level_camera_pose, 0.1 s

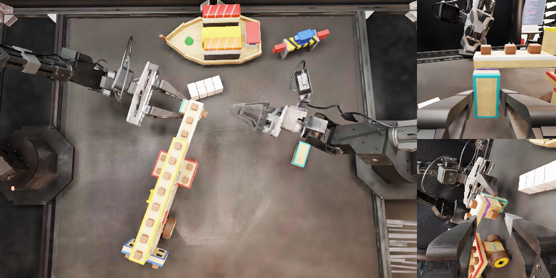R 60 553 142, -90 23 37, 35 88 31, 34. L -65 605 156, 95 1 -32, -32 1 -95, 31. Camera 697, 0 99 13, 100 0 0
R515638286410523537535588531034 L484651289595501468468501405031

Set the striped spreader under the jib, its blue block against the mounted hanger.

R521640290414533539548578541034 L484651289595501468468501405000
